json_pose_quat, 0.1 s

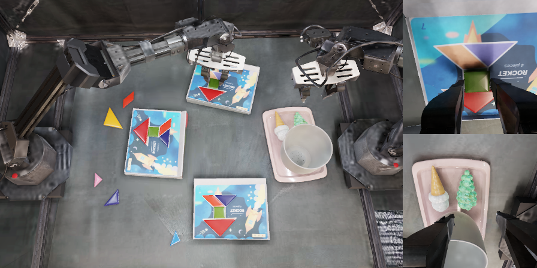R 127 -281 143, -2 -2 -100, 9 -100 2, 45. L 238 -33 42, -1 1 -100, -24 -97 -1, 28. Camera -279 25 918, 37 -1 -93, -3 -100 0
{"right": {"position": [0.127, -0.281, 0.143], "rotation": [0.009, 0.999, 0.044, -0.011], "gripper": 0.045}, "left": {"position": [0.238, -0.033, 0.042], "rotation": [0.004, -0.993, 0.119, 0.004], "gripper": 0.028}}

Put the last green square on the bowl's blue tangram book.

{"right": {"rotation": [0.010, 0.999, 0.044, -0.012]}, "left": {"position": [0.238, -0.031, 0.038], "rotation": [0.007, -0.993, 0.119, 0.006], "gripper": 0.017}}
